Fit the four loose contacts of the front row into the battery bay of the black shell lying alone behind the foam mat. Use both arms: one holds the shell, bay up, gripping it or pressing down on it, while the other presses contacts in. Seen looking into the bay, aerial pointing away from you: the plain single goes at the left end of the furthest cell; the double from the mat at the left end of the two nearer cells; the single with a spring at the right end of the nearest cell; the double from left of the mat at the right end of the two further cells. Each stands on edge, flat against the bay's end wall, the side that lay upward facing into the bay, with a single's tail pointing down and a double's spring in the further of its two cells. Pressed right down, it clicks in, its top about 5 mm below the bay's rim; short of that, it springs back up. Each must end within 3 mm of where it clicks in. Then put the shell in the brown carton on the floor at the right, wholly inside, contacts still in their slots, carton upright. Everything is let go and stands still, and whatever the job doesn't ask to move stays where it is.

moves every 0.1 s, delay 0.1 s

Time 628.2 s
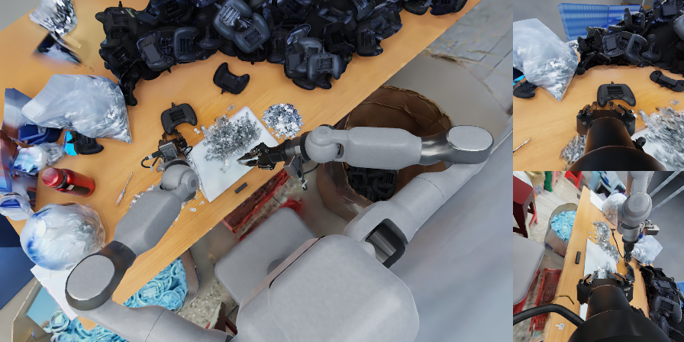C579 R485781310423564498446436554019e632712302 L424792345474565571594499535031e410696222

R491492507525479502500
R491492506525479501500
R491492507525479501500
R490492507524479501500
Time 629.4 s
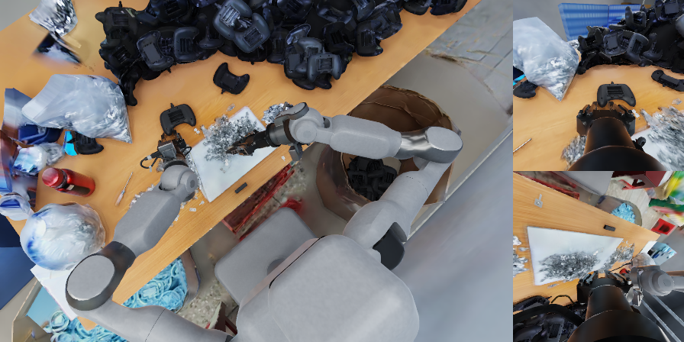C579 R475776323423564496465452420019e621728307 L423793345473565571593499535031e410696222

R489496511525479502500
R488496510524478502500
R486496511523478501500
R484495514524479502500e483488517
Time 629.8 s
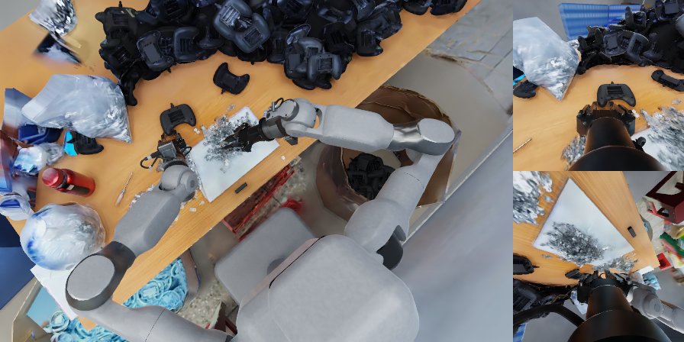C579 R470774328424564494496486401019e616727313 L423793345473565571593499535031e410696222

R478495518524479502500e477490520
R475497522524479501500
R462497530512487500500
R454500536502496497500
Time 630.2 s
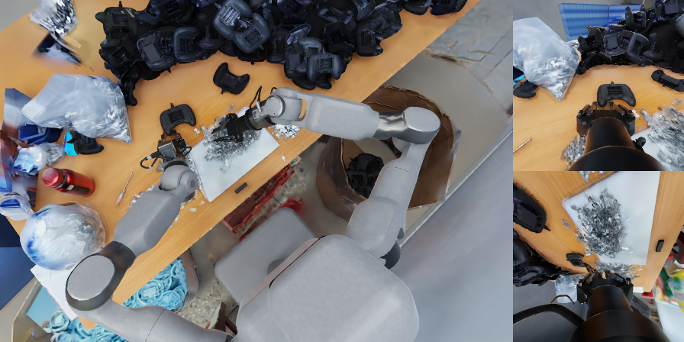C579 R461772334424565492525518405019e607725320 L423793345473565571593499535031e410696222

R450503540498499494500
R452507539496499491500
R454513536495499490500e426479519
R458517534494499489500e425472513
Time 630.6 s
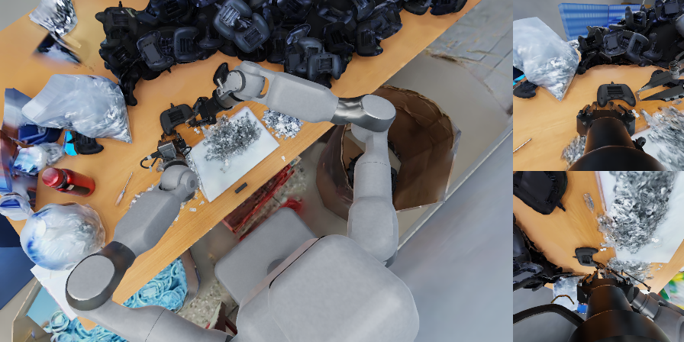C579 R439776348432572484534512407019e576726329 L423793345473565571593499535031e410696222

R468520528496499490500
R475521521497500493500
R486520512498501496500
R491515506e485494499
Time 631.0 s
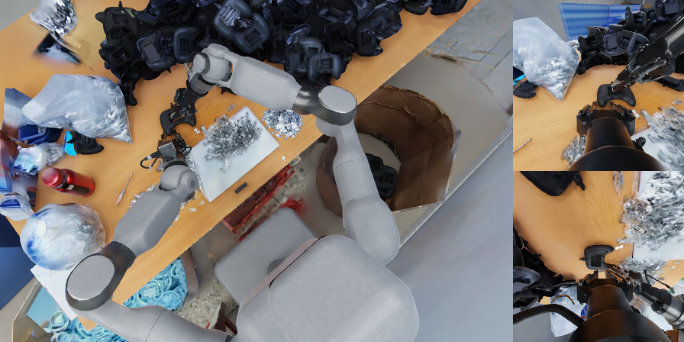C579 R427785355442578477538502408019e553720331 L423793345473565571593499535031e410696222

R496507503e495493501
R499501502
R498497500
R498497500
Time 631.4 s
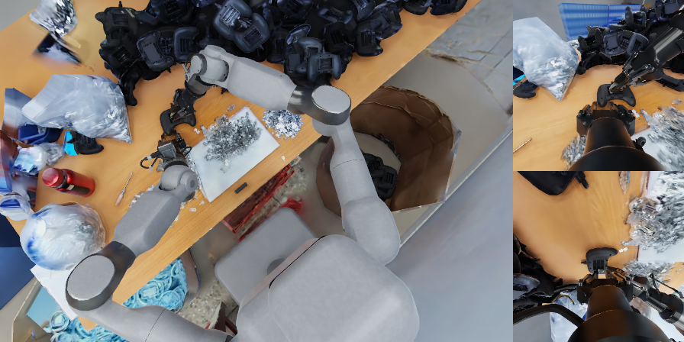C579 R426788356442579478537501407019e549718331 L423793345473565571593499535031e410696222

R498498500
R498498499
R498498499
R498498499
R496499500492501497500
R494500502485501494500
R494501507490502496500
R498503509496503498500
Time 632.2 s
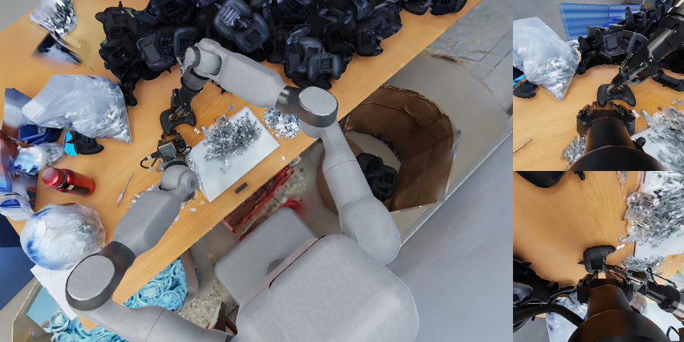C579 R424789355446578468538488408019e541717329 L423793345473565571593499535031e410696222

R499504502
R496503498
R496502497
R498503498
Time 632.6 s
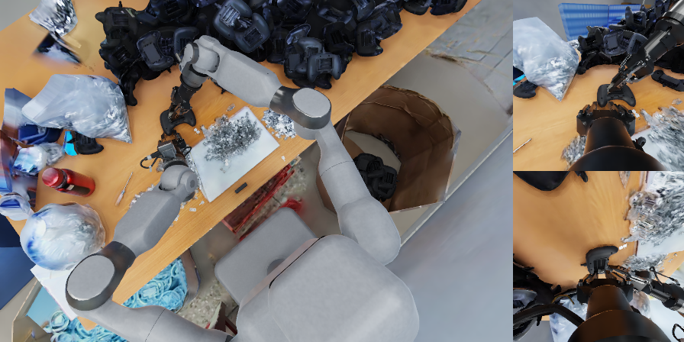C579 R424790356447578467536485408019e537717328 L423793345473565571593499536031e410696222

R499505498
R499505498
R499504498
R499504498e502498501
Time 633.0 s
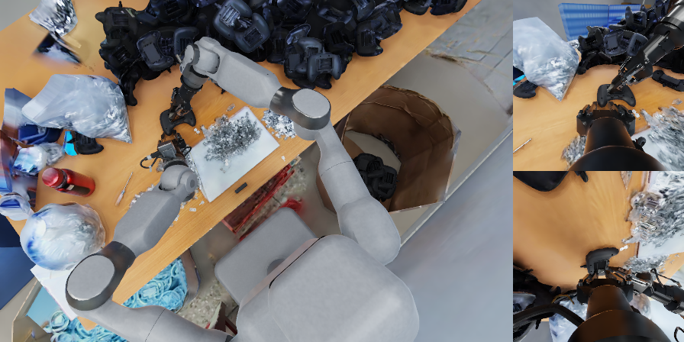C579 R424791356447578467536485408019e537718328 L423793345473565571593499536031e410696222

R499503498e502497501
R500502499
hold
hold
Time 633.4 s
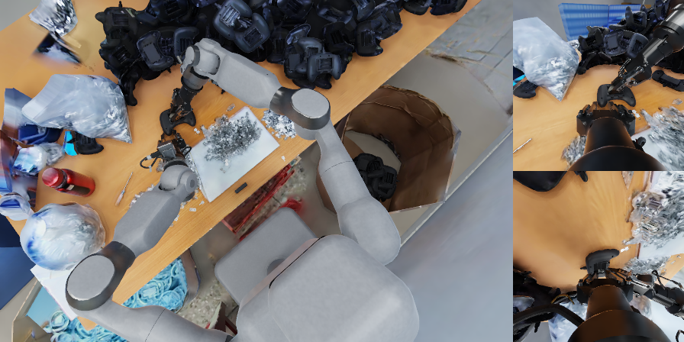C579 R424793356447578467536485408019e537717328 L423793345473565571593499536031e410696222

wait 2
R499500500500500500514
R499499500500500500505
R501499499
R501499498
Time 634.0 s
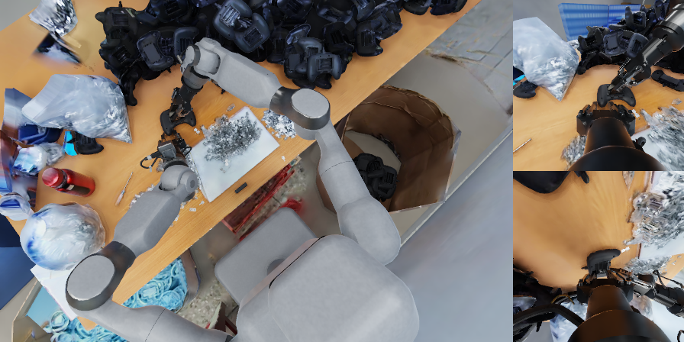C579 R424793357447578467535486408026e537717328 L423793345473565571594499535031e410696222

R502498499
R504497500
R504494501
R503490500
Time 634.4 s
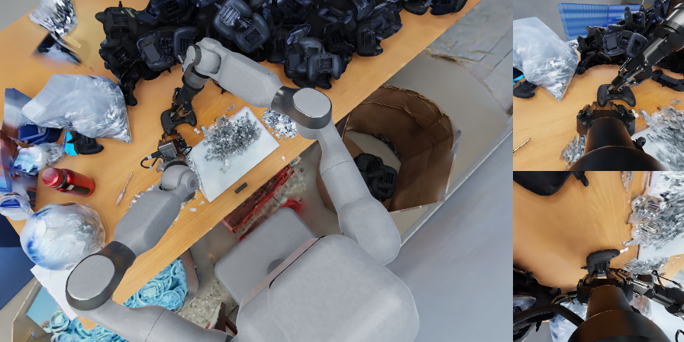C579 R425792357447578467536485408024e538717328 L424793345474565572594499535030e410696222

R502488500
R501487500
R500491500
R500495500
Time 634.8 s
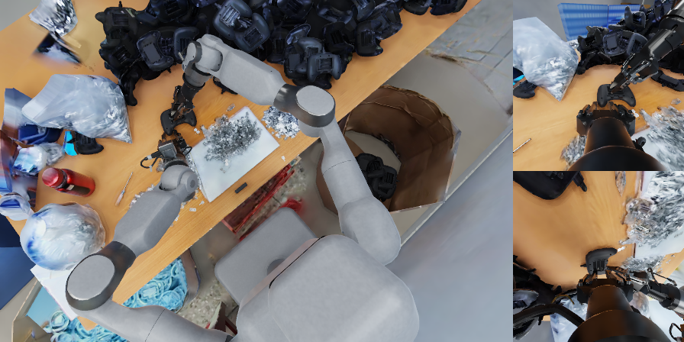C579 R427789357447578467536485408024e539716329 L424793345474565572594499535030e410696222

R500498500
hold
hold
R499498500
R499498500
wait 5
R503492499
R507483498
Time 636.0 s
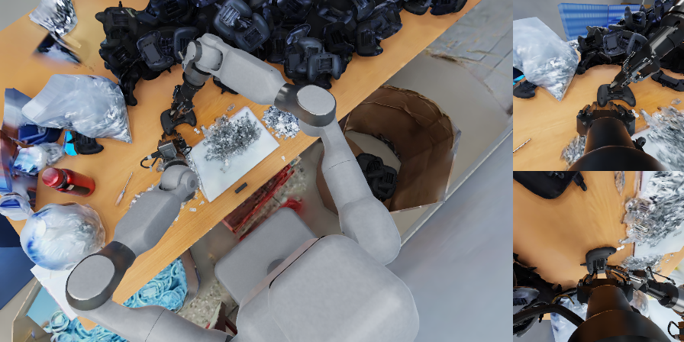C579 R427788357447578467536485408024e542715330 L424793345474565571594499535030e410696222

R521477491499504498500
R534476484498507494500
R546480477497510489494
R549483472496515486494e549434508
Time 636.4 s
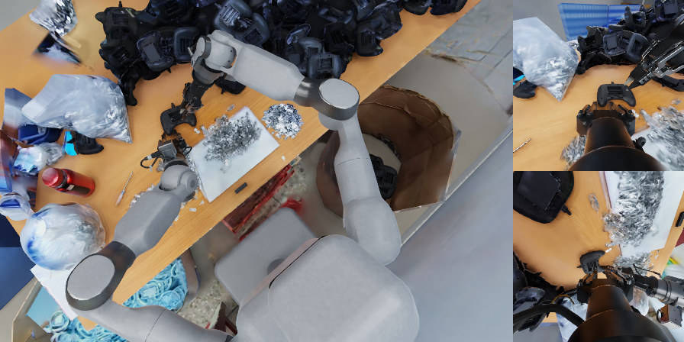C579 R439780354450581470524480405023e555709333 L424793345474565571594499535030e410696222

R553488470496518484500e536385499
R569495474497524478500e525364485
R587502477496532474500e518360468
R599505479496538472500e514370456
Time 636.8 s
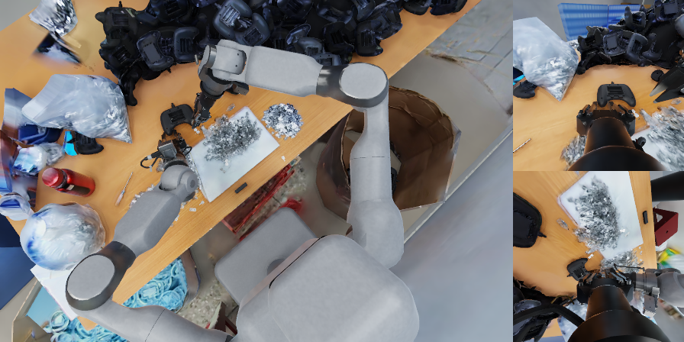C579 R451773342456586473505472404018e565683333 L424793345474565571594499535030e410696222

R606507479498542471500e515387451
R610508479499544470500e517406449
R609510476500544472500e515422449
R604511471501541474500e510435451
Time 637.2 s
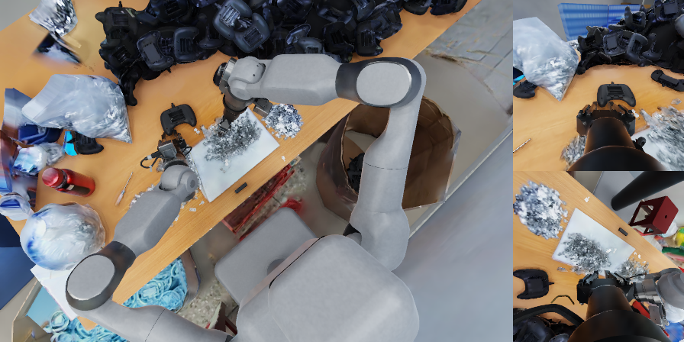C579 R477774335471595485460474412018e568652321 L424793345474565571594499535030e410696222

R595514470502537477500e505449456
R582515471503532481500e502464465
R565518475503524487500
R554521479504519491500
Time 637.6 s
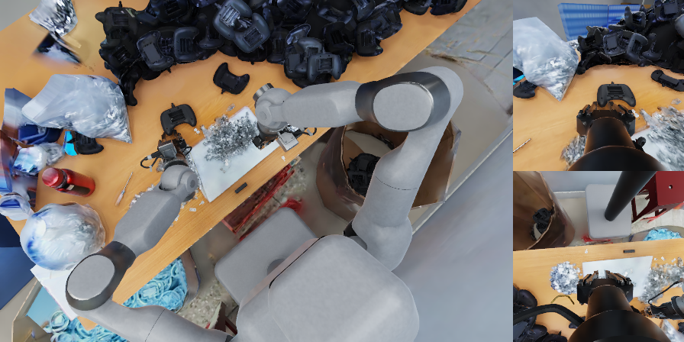C579 R511778323494600497417493445018e570634306 L424793345474565571594499535030e410696222

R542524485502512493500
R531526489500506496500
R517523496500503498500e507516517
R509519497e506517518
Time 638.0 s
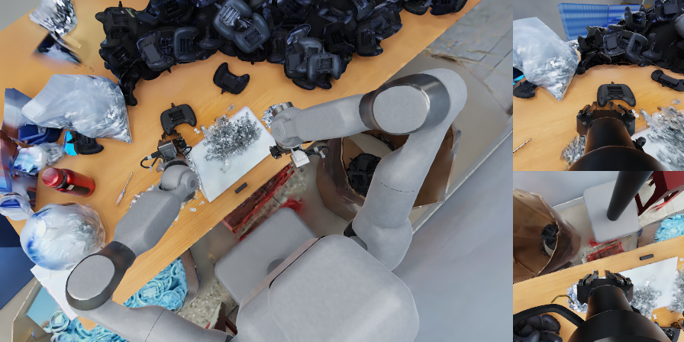C579 R525786319500600502409501458018e570633305 L424793345474565571594499535030e410696222

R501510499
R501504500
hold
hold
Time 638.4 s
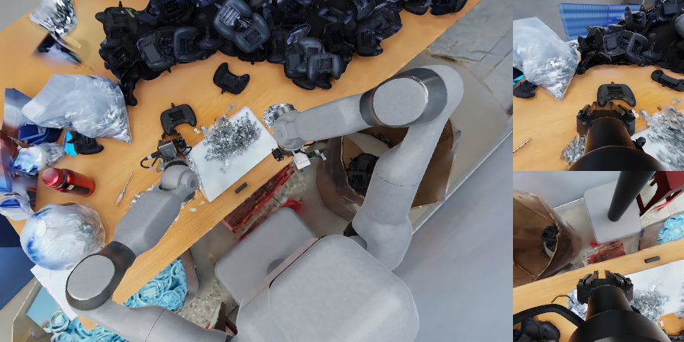C579 R527790318502600501409502459018e572637309 L424793345474565571594499535030e410696222

hold
R504499509
R507497517
R510497527
R512498531e524511506
R510500527e524513508
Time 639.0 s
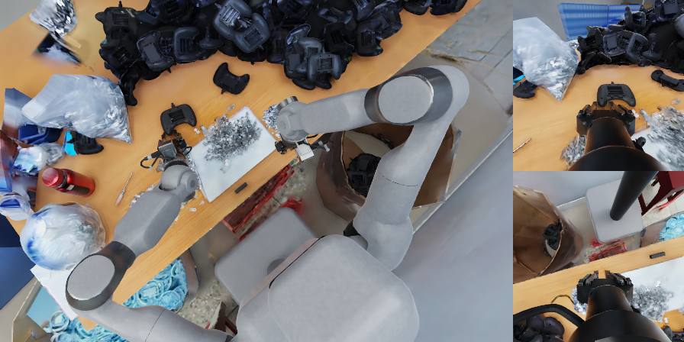C579 R530790323502600500409502458018e574638310 L424793345474565571594499535030e410696222

R506501519
R503501509
R502501503
hold
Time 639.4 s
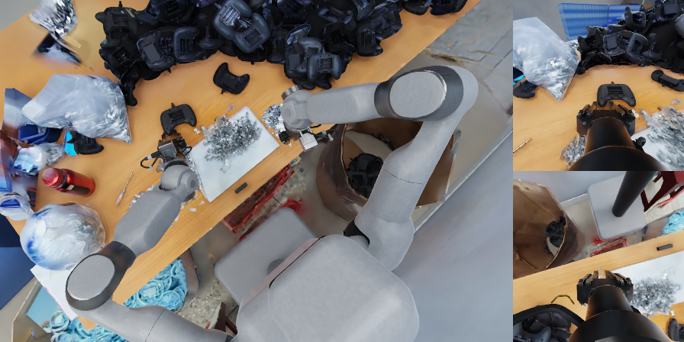C579 R532790331501600501409502459018e581641312 L424793345474565571594499535030e410696222

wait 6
R501502499
R501504499
R501505499
R501506499500501500500e507509505
R500506500e508510507
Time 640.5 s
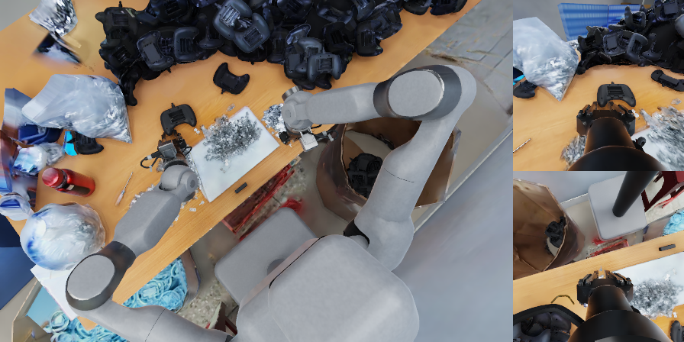C579 R533791331502600501409502459018e581642312 L424793345474565571594499535030e410696222

R498506500
R498505502
R499503501
R498502501
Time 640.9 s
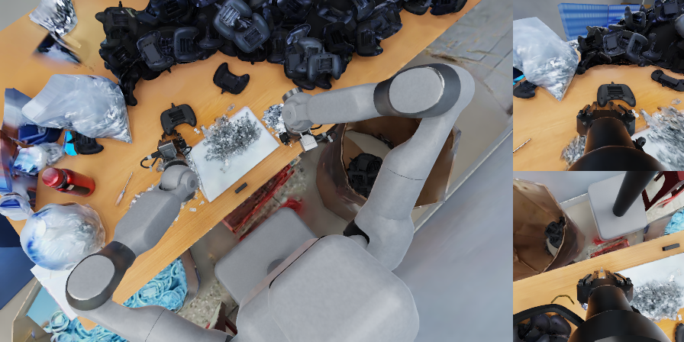C579 R534794331502600500408502460018e582645315 L424793345474565571594499535030e410696222

R498501501e506506503
R499501500e508507503
R499502500
R500500500
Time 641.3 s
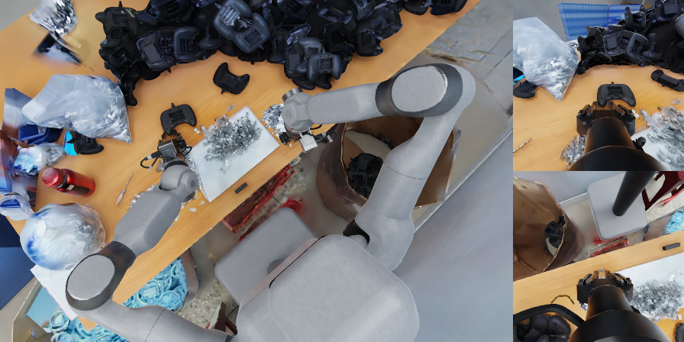C579 R533794332502600501409502460018e584647316 L424793345474565571594499535030e410696222

hold
R500499500
R500498500
hold
R500500500
R500501500
R500501500500500500495
R500501500500500500495
R500500500500500500494
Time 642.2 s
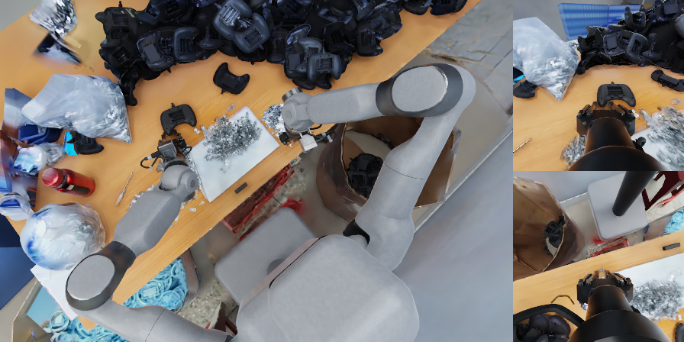C579 R533794332502600501409502460015e584647316 L424793345474565571594499535030e410696222

R500500500500500500495
R500500500500500500495
hold
hold
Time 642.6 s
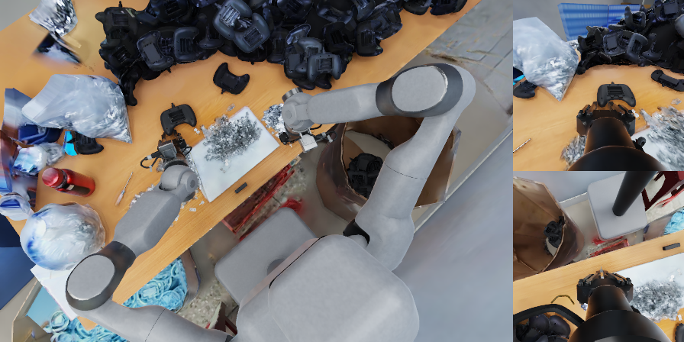C579 R533794332502600501409502460008e584647316 L424793345474565571594499535030e410696222

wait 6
R499497500500509500500
R499494500500518500500
R500492500501523500500
R500492500501526500500e512501498
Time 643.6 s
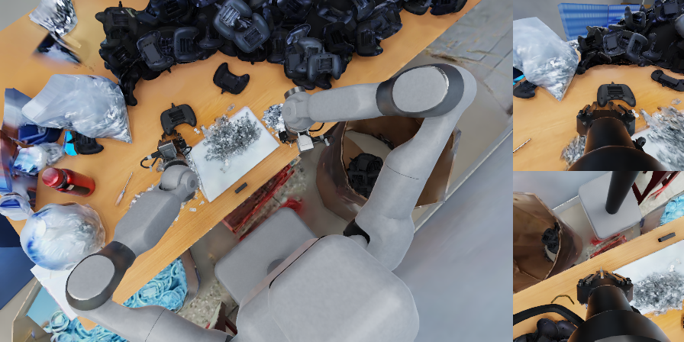C579 R533794331502600500404501473008e584646315 L424793345474565571594499535030e410696222

R500495498500529500500e514506501
R497498498500531501500
R498498498500532500500
R499499497500533500500
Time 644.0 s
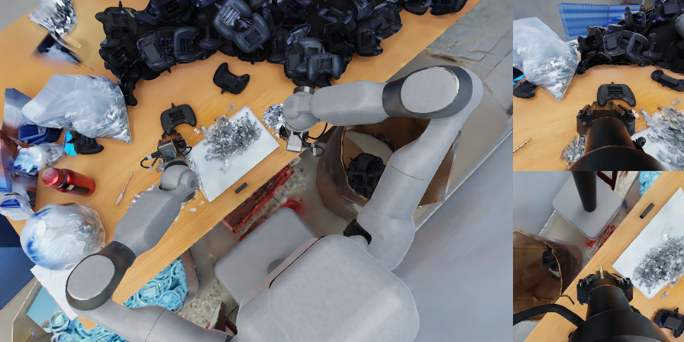C579 R532792329502600500403502523008e589648315 L424793345474565571594499535030e410696222

R499499497500532500500e516513503
R499499497499531500500e518516504
R497502496499529501500
R497505498500527501500
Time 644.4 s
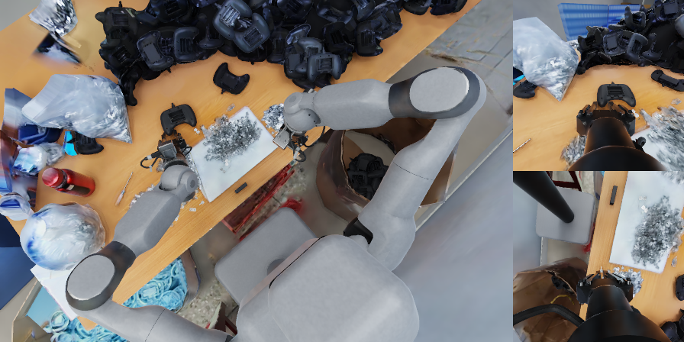C579 R531792328502600499422502562008e593652316 L424793345474565571594499535030e410696222

R499507498500524500500
R499507497500521500500
R498503498500511501500e495498501
R499501497e492492499
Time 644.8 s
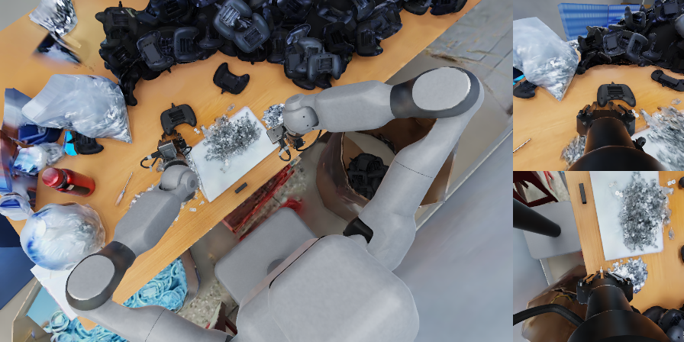C579 R529794327501600499452501587007e596657318 L424793345474565571594499535030e410696222

hold
hold
hold
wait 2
R499498500500500500511
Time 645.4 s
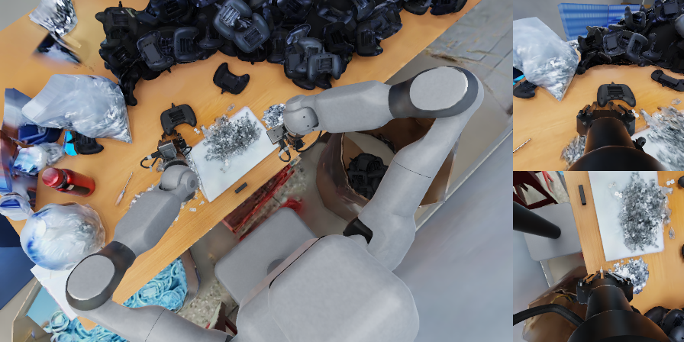C579 R529794327500600499452501588007e595655318 L424793345474565571594499535030e410696222

R500498500499499499511
R500495500498499503507e496486493
R500492503497500507500e507487489
R504493504493501513500
